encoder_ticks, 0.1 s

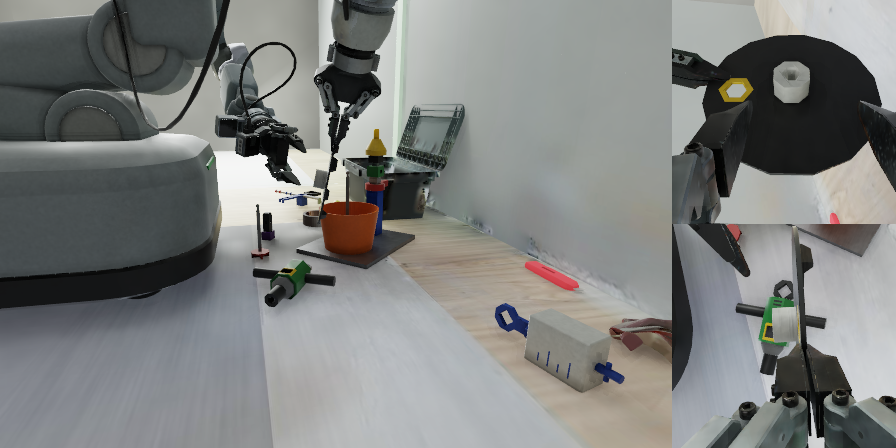R joints -88 22 34 112 10 -25 -72, 244 -279 274, -8 48 -88, 96 -21 -20, 3. L joints 46 -55 59 -99 64 8 -10, 203 -183 230, 28 -92 -26, -15 23 -96, 60. Camera 107 -903 331, 21 94 -27, 98 -22 0
1041,2299,2436,3322,2158,1765,1230,3,2573,1426,2724,919,2778,2137,1935,60

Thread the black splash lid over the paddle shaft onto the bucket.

1037,2299,2434,3323,2158,1766,1230,0,2574,1426,2725,923,2779,2138,1930,60
